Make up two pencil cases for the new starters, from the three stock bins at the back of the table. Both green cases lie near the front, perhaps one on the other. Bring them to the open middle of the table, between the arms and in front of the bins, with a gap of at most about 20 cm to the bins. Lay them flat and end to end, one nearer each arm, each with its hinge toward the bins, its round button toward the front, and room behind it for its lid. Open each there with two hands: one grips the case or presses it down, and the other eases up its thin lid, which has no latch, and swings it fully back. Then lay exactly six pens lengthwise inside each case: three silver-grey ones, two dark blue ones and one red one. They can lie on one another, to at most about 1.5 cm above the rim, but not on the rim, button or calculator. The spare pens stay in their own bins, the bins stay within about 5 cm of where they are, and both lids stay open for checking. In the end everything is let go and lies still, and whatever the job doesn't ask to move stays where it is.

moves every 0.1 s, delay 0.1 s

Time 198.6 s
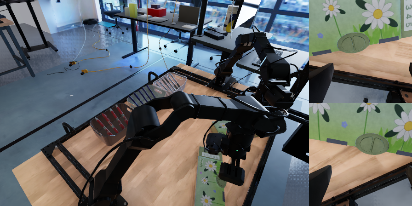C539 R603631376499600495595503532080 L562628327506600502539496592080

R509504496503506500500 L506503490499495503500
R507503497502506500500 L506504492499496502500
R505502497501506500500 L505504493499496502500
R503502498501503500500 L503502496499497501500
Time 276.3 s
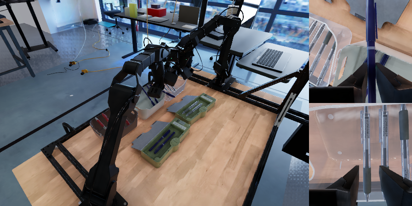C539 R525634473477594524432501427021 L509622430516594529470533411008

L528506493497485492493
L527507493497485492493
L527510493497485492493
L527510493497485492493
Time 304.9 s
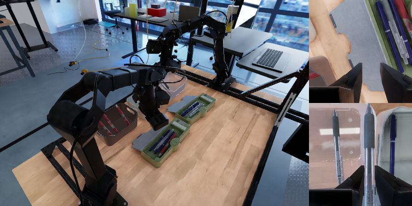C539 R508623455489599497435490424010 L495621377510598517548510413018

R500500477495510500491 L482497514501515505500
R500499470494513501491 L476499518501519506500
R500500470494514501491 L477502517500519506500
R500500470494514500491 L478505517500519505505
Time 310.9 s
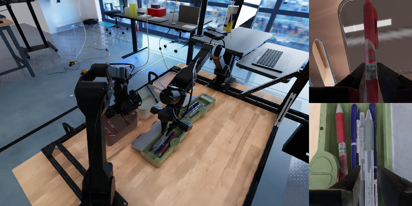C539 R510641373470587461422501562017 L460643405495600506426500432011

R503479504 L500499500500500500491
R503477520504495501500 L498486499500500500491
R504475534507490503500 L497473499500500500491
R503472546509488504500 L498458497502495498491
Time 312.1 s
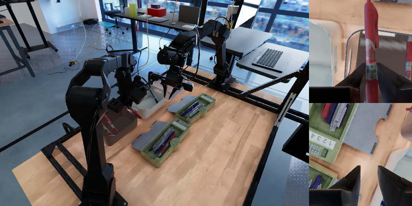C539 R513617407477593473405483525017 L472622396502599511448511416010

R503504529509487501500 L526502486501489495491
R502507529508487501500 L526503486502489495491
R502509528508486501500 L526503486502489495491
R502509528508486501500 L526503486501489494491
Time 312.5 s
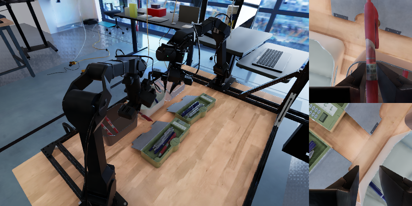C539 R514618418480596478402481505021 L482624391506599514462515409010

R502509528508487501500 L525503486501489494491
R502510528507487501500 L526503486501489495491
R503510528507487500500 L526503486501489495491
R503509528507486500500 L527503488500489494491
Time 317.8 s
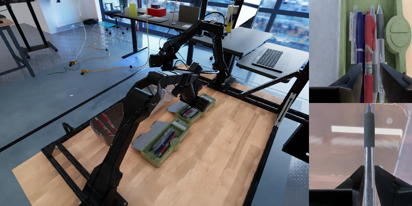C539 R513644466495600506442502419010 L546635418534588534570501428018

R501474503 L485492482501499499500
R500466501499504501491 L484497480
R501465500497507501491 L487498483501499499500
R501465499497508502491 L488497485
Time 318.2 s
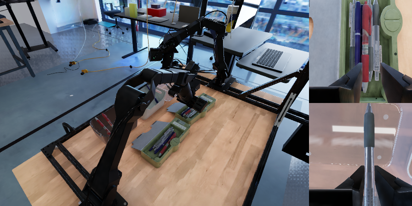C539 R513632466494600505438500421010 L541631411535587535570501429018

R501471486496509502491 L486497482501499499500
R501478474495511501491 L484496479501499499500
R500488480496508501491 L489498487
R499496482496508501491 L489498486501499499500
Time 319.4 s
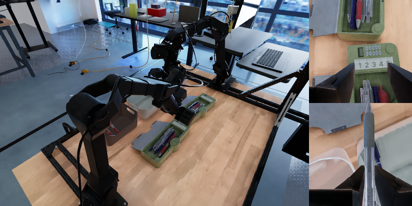C539 R513623439487599493412485456010 L523626388537584541574501432035

R499502470493512500491 L482496478501499499507
R500503470493512500491 L482496478502499499510
R500503470494512500491 L483496477501499499507
R499503470494512500491 L483496477501499499510
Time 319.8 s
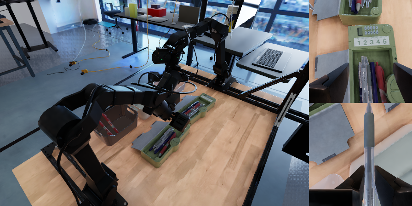C539 R513624426484598486405481475010 L515624378537582543575501434049

R500504470494512500491 L482496477501499499507
R500505471493512500491 L482496477501498499510
R499506471493512499491 L482495477501498499507
R499506471493512499491 L484493479501499499510
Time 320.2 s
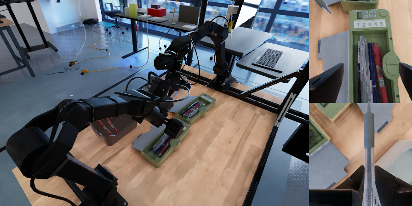C539 R513626415482597482403480491010 L509622370538581545576501435059

R500506471493512499491 L485492481501499499507
R500506471493511499491 L484486480501499499510
R499506472493511499491 L482482478501499499507
R499504483496507499491 L487487485
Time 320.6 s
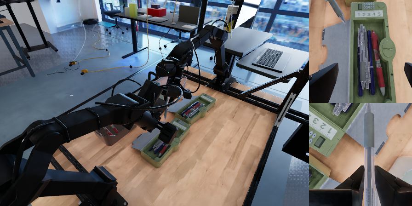C539 R513629404479595477402480508010 L502617362538580547577501436071

R500504481496507499491 L490485488501499499507
R500505476495509498491 L489479487501499499507
R501506471493511498491 L492484491
R500506471492512498491 L497495497
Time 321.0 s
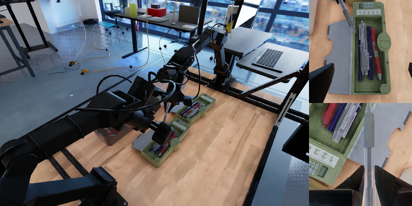C539 R513631395477594474404483522010 L498610357538579548578501437079

R499506472493512498491
R499506473493511498491
R500504477493511498491
R500504479492511497491
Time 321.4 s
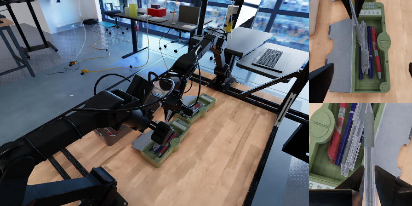C539 R512633383474591468409488540010 L498609356538578549578501437079

R500503482492511497491
R500503484492511497491
R500503487493511497491
R499503489493511497491
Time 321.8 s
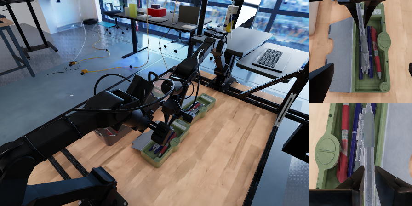C539 R512635377472589464416495553010 L498609356538579549578501437079

R500502490494508498491
R500502491496505499491
R500502495498502499491
R500502497
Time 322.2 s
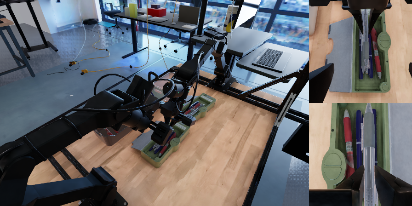C539 R513636374470587461421501562010 L498609356538579548578501437079

R500501496
R500501497
R500501497
R500502496
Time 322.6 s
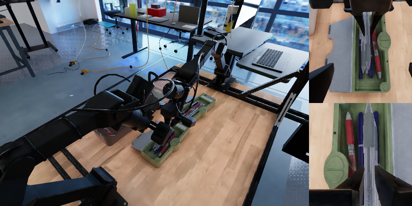C539 R512636372470587461421501562010 L498609356538579548578501437079

R500502496
R500501496
R500501498
hold
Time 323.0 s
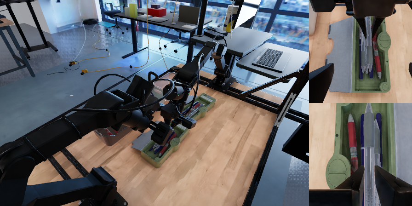C539 R513636371470587460421501562010 L498609356538579549578501437079

hold
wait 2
R499510500
R499519500
R500519499500500500514
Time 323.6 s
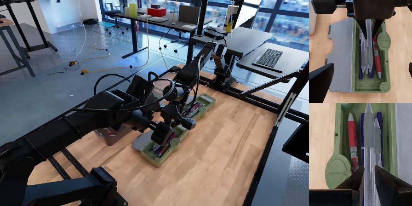C539 R513639371470587460421501562010 L498609356538579549578501437079

R500513500500500500508
R500505500500500500505
R500501500
R501492501
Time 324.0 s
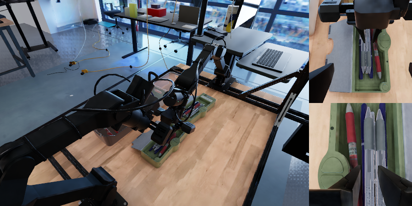C539 R513643371470587461421501562018 L498609356538579549578501437079

R502485502
R503479503
R503477503
R508485512500501501500
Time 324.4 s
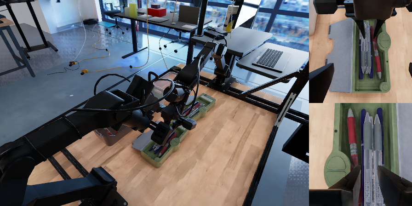C539 R513636372471587461421501562017 L498609356538579549578501437079

R515492518
R518497522499501501500
R518497522
R517497523499502501500
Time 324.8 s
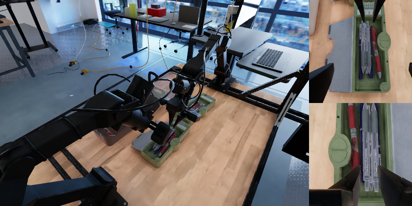C539 R519634379469587461422501563017 L498609356538579549578501437079

R517496522
R518496522499501501500
R518497523498501501500
R518496522498501501505
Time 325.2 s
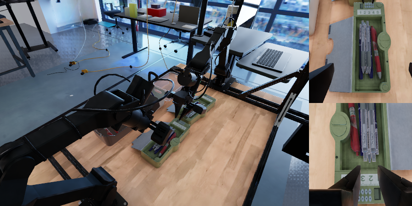C539 R526632388467586460423500564017 L498609356538579549578501437079

R518497522499501501505
R517496523499501501509
R518496523499501501506
R518496522499501501509
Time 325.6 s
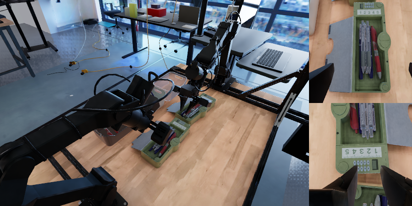C539 R533630397465584459424501565025 L498609356538579549578501437079

R518497522499501501506
R518497523499501501509
R518496523499501501506
R517496522499501501509
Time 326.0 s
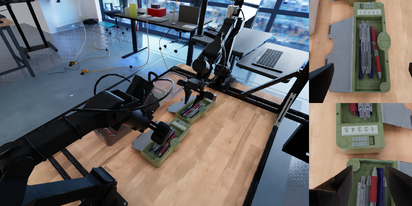C539 R541628407463583458425500566037 L498609356538579549578501437079

R518496522499501500506
R518496523499501500509
R518496523499502501506
R518496522499501501509
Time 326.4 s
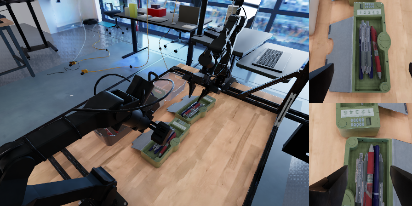C539 R548626416462582457426501568047 L498609356538579549578501437079

R518496522499501501506
R518497523499501501509
R518496523499501501507
R518495523499501501509
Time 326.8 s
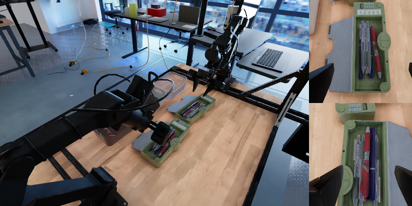C539 R554624424460581457427500569056 L498609356538579549578501437079

R518495522499501501506
R516494521499501501509
R515492519499501501506
R516486521499501500509
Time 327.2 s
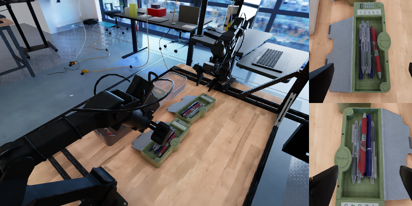C539 R562621434458579456428500570068 L498609356538578549578501437079

R519481523499501500506
R517477521499501501509
R515476517499501501506
R507484509
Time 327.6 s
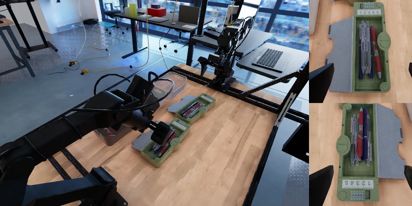C539 R568614441457579456429500571077 L498609356538578549578501437079

R502494503
hold
hold
hold
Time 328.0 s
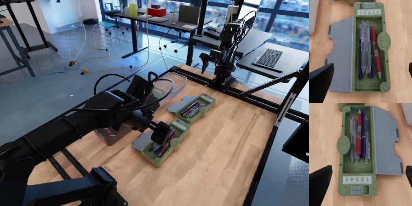C539 R569611443456578456430501572079 L498609356538578549578501437079

hold
hold
hold
hold
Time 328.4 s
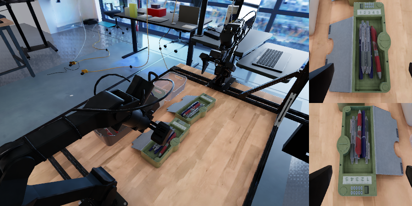C539 R569611443456578456430501571079 L498609356538578549578501437079

hold
hold
hold
hold
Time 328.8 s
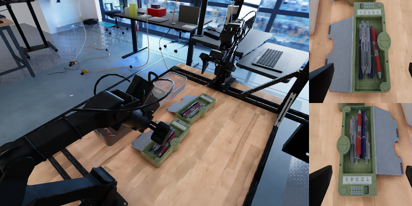C539 R569611443456578456430501571079 L498609356538578549578501437079

hold
hold
hold
hold
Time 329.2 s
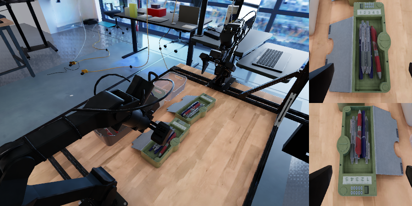C539 R569611443456578456430501571079 L498609356538578549578501437079

done
